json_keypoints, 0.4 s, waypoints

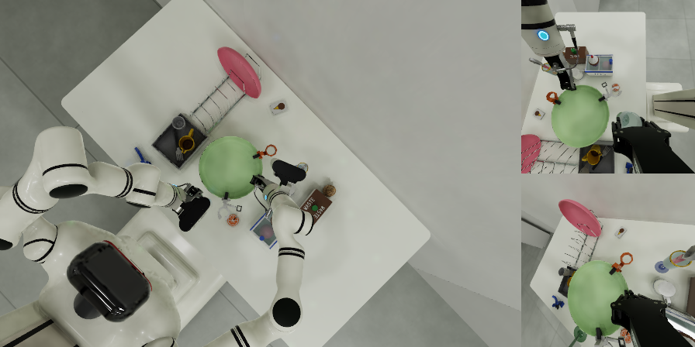R 431 -66 122, 10 42 -90, 36 -86 -36, 4. L 244 29 184, 5 -18 -98, -100 -6 -4, 49. Camera 368 -105 1354, 6 4 -100, 68 -73 1
{"right": {"points": [419.7, -115.7, 230.3, 427.2, -55.4, 126.2, 435.8, -75.7, 117.7]}, "left": {"points": [237.9, 51.0, 301.6, 209.5, 27.2, 182.4, 278.5, 31.0, 185.2]}}

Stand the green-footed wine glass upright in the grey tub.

{"right": {"points": [419.3, -115.6, 230.3, 427.6, -56.9, 125.5, 434.8, -74.1, 118.3]}, "left": {"points": [255.6, 187.2, 308.0, 246.8, 165.4, 187.0, 299.2, 185.5, 192.8]}}
